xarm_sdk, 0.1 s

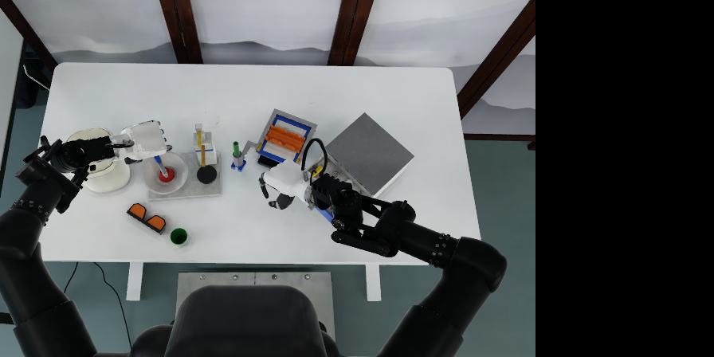R 388 -51 172, -34 58 -74, 85 53 2, 9, tips -54 130 174, -62 166 192, -61 125 142, -81 131 131, -100 135 121. L 516 237 145, 0 -1 -100, 40 -92 0, 63, tips 43 97 194, 49 184 206, 49 121 147, 71 121 140, 92 120 134. Camera 59 -41 1165, 36 -1 -93, 0 -100 1
right.set_servo_cartesian([387.9, -51.5, 172.2, 178.4, -42.1, 122.8])
right.set_gripper_position(83)
right.move_thumb(-54.5, 129.7, 174.3)
right.move_index(-62.4, 165.8, 192.4)
right.move_middle(-60.6, 125.3, 141.7)
right.move_ring(-80.6, 130.7, 131.3)
right.move_little(-100.4, 135.3, 121.4)
left.set_servo_cartesian([515.8, 236.7, 145.2, 179.8, 0.3, 23.7])
left.set_gripper_position(561)
left.move_thumb(43.3, 97.1, 194.2)
left.move_index(49.5, 184.4, 206.1)
left.move_middle(48.6, 120.5, 146.9)
left.move_ring(70.6, 121.0, 139.8)
left.move_little(92.1, 120.3, 134.1)

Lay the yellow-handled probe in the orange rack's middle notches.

right.set_servo_cartesian([419.8, -85.8, 151.3, 176.8, -30.1, 127.3])
right.set_gripper_position(67)
right.move_index(-62.4, 165.9, 192.4)
right.move_middle(-60.5, 125.3, 141.7)
left.set_servo_cartesian([515.8, 236.6, 145.2, 179.7, 0.4, 23.7])
left.set_gripper_position(593)
left.move_thumb(43.4, 97.3, 194.2)
left.move_index(49.5, 184.0, 206.2)
